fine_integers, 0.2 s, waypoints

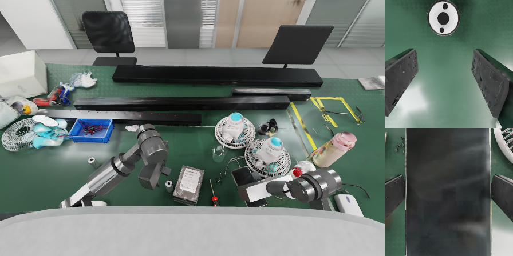R 351 -236 103, 39 11 -91, 29 -96 0, 83. L 382 134 98, -1 0 -100, -96 26 1, 51. Base. Head 0 52. Camera 59 2 835, 63 0 -77, 1 -100 1
35072,-23649,10321,-29876,-4392,-6360,8319,38206,13389,9817,19041,-24933,-62,5149,0,0,0,4,9085

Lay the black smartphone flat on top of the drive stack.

35965,-14104,11458,-30520,-1265,-6523,4190,40570,22449,10714,19236,-24786,-13,5162,0,-1,3,2,9037
